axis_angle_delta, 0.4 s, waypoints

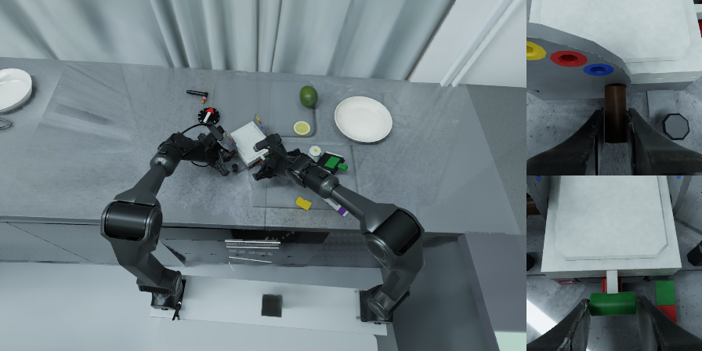R 366 37 51, 51 39 -77, 63 -78 2, 31. L 386 166 43, 40 -49 -77, -79 -61 -2, 13. Camera -115 28 873, 47 2 -88, 6 -100 1

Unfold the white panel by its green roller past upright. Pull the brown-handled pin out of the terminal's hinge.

right position: 0.5 -1.0 -0.6; rotation: 0.03 0.44 -0.90 2.4; gripper: 0.0
left position: -1.3 1.6 -0.5; rotation: -0.05 0.89 -0.44 1.1; gripper: 0.0
